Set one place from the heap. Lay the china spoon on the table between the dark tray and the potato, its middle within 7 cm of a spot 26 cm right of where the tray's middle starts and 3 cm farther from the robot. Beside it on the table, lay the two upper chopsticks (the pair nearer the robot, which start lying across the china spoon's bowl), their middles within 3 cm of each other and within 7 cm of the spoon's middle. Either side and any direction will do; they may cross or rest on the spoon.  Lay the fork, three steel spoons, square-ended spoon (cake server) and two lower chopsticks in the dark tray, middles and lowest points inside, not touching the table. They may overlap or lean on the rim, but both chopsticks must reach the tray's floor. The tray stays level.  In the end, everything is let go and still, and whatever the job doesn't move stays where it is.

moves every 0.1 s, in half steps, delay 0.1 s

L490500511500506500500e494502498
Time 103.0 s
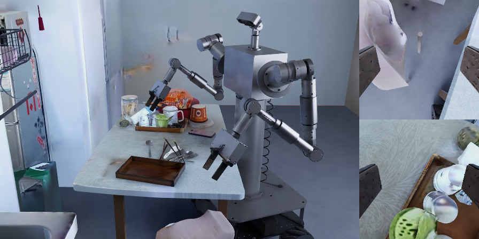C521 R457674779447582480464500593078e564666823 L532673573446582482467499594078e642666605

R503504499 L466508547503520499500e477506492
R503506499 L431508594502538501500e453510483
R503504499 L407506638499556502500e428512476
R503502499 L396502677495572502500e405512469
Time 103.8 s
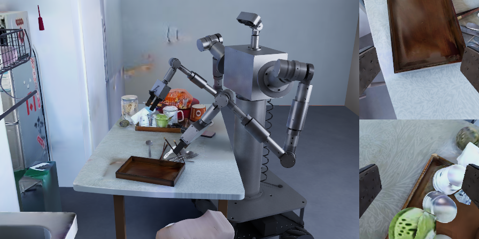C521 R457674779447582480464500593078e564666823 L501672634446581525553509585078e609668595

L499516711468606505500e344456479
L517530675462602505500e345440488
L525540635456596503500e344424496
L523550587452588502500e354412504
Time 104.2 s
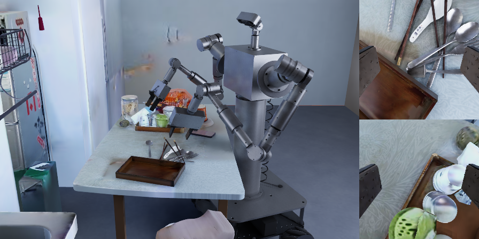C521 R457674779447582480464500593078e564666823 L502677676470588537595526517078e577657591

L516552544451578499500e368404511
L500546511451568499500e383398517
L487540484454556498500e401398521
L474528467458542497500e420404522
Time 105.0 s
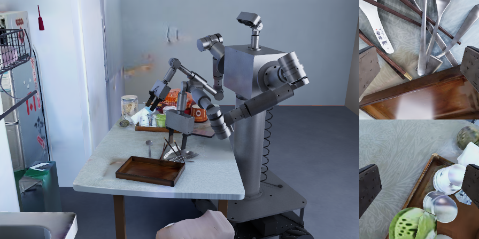C521 R457674779447582480464500593078e564666823 L498691678489599494573504431078e538621597

L495500492e494490504
hold
L503504499
L503504499
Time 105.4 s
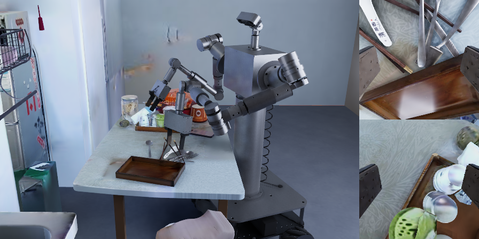C521 R457674779447582480464500593078e564666823 L497691676489599491571502430078e536618597

L503504499
L503504497
L503504497
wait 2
L501512498498500499494
L501520498500500500494
L501524498500500500489
L501524498501500498489
L501524498500500500489
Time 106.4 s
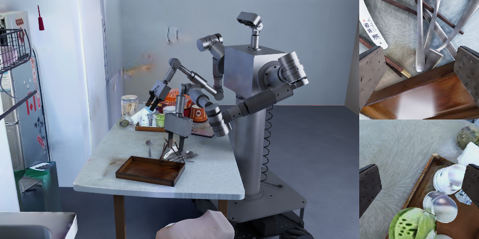C521 R457674779447582480464500593078e564666823 L497695675489599490571501430063e536619598

L501524498498500499489
L503524499500500500489
L503524499500500500489
L503524499501500498489
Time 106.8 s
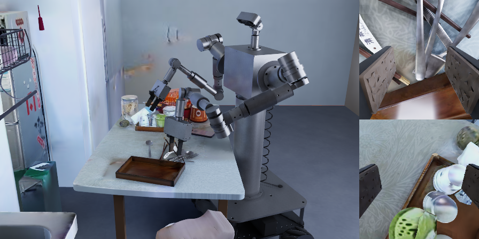C521 R457674779447582480464500593078e564666823 L497700675489599490571501430044e537621598

L500524500500500500489
L500522500500500500489
L500520500500500500489
L501516498500500500493
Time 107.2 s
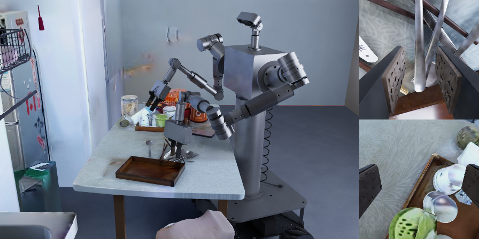C521 R457674779447582480464500593078e564666823 L497704675489599491571501430025e538623598

L503512499
L502508501
L500508500
L500504500498500499494
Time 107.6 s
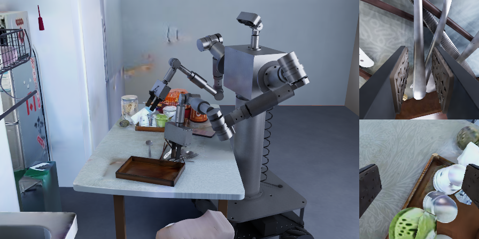C521 R457674779447582480464500593078e564666823 L497706675489599491571501430021e539624598

L500502500498498499494
L500500500500498500491
L500500500500500500492
L500502500500500500494
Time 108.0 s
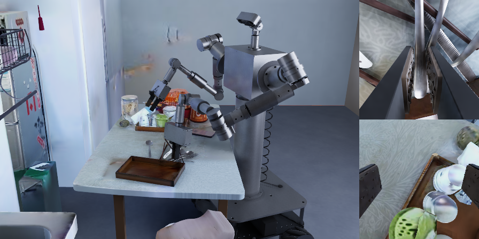C521 R457674779447582480464500593078e564666823 L497707675489599490571500430011e539624599

L500502500500500500495
L503500499500500500495
L502496501500500500504
L502494501
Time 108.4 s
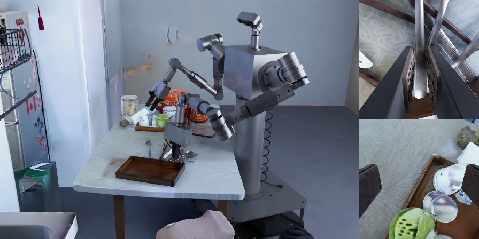C521 R457674779447582480464500593078e564666823 L497707675489599490571501430011e539624599

L500486500
L500482500
L501480498
L501480498
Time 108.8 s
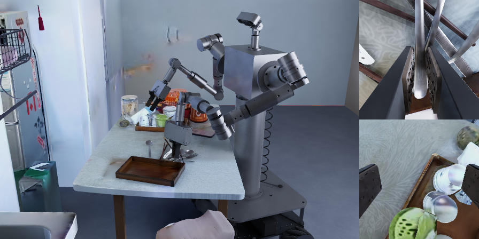C521 R457674779447582480464500593078e564666823 L497704675489599490571500430011e538623599

L498480499
L500480500
L500480500
L500480500
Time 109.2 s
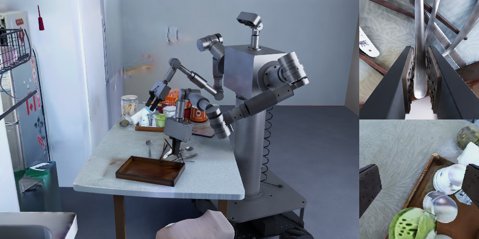C521 R457674779447582480464500593078e564666823 L497700675489599489571500430011e537621598

L500488500
hold
hold
hold
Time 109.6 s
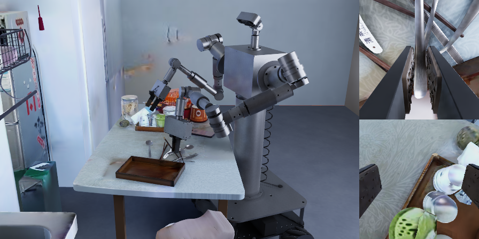C521 R457674779447582480464500593078e564666823 L497698675489599489571500430011e537620598

L499500497500496500500e501500498
L495502492502488501500e500498494
L489502483503480499500e500496489
L484502475503470499500e501494485
L478504468504460501500e501492481
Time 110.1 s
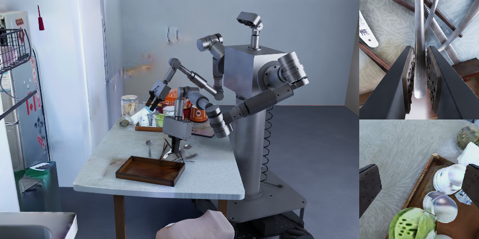C521 R457674779447582480464500593078e564666823 L496698673491599490579501438011e537619596

L473504462504452501500e500490477
L471502457504446500500e501488475
L469502452506440502500e502488471
L468502448506436502500e503486469
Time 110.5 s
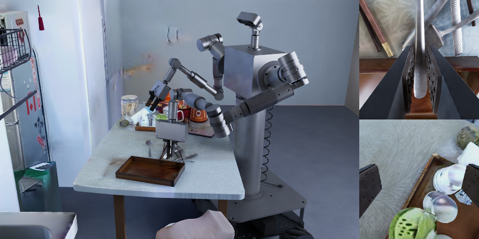C521 R457674779447582480464500593078e564666823 L490698664494599490596503474011e537617592

L467500445506432502500e503486469
L466498443506430502500e503486469
L466498443506430500500e505484470
L466496443506430500500e504484472
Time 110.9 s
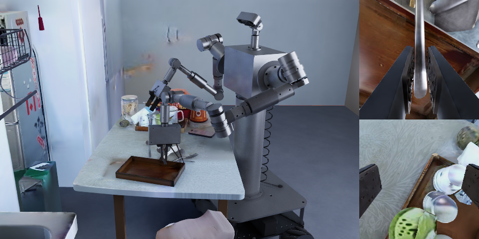C521 R457674779447582480464500593078e564666823 L483698652498600493596504527011e538614585

L468494443504432501500e504484472
L469494446504434501500e505484474
L470492448506436502500e505486474
L473492452504442501500e507486475
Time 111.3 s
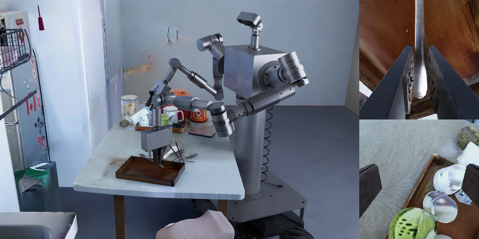C521 R457674779447582480464500593078e564666823 L476697641500600496570503572011e539611579

L476492455504450501500e506488479
L480492463504456501500e505490481
L484494468502464501500e503492486
L487496476502476501500e503494491
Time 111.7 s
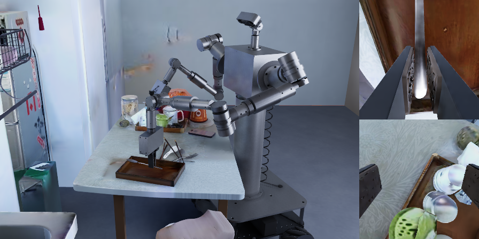C521 R457674779447582480464500593078e564666823 L471696632500600499538501592011e540608575

L491498488502488501500e502496494
L497498497e501498498
hold
hold
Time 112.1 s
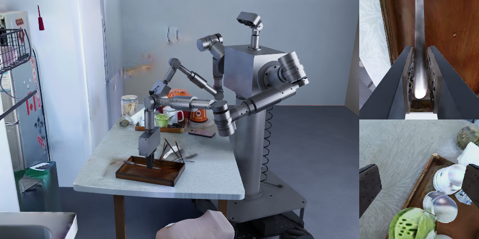C521 R457674779447582480464500593078e564666823 L470695629499600500530500595011e540608574

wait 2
L500510500
L500520500
L501522498
L503522499
L500522500
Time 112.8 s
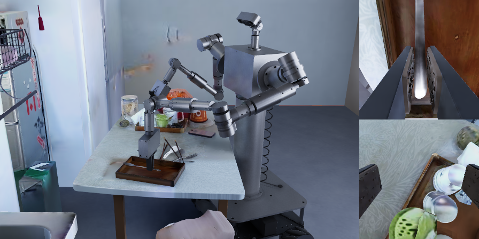C521 R457674779447582480464500593078e564666823 L469698630499600501530500595011e541609574

L500522500
L500522500
L500522500
L502522501
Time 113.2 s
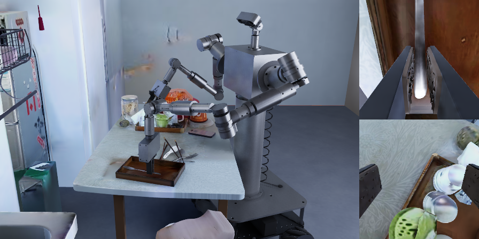C521 R457674779447582480464500593078e564666823 L469703630499600501530500595011e541611575

L502522501
L500520500
L500518500
L500512500
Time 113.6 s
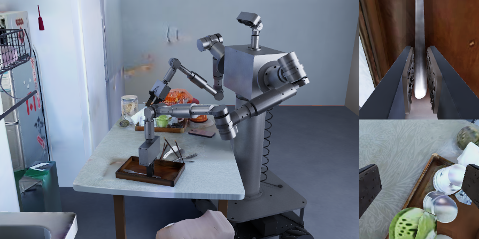C521 R457674779447582480464500593078e564666823 L469707630499600501530500595011e541613576

L500508500
L500504500500500500514
L500502500500500500509
hold
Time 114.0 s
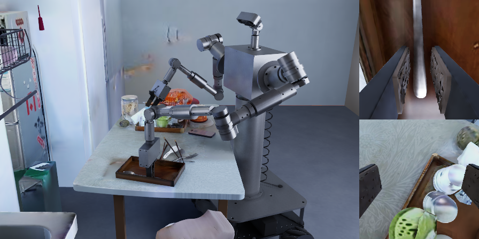C521 R457674779447582480464500593078e564666823 L469708630499600501530500596019e541614576

hold
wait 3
L502492501
L502486501
L500480500
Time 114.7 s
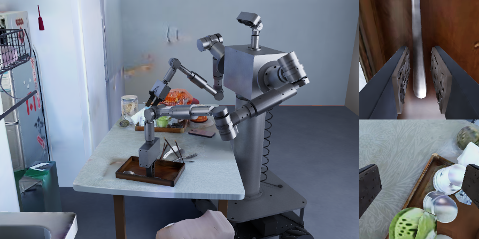C521 R457674779447582480464500593078e564666823 L470708629499600500530500595019e541613576

L498476499
L498474499500484500500
L500474500500468500500
L500474500500464500500
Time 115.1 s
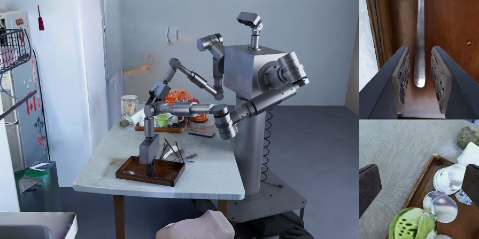C521 R457674779447582480464500593078e564666823 L470703629499600500521500598019e541612575

L500474500500464500500
L498486499500480500500
hold
hold
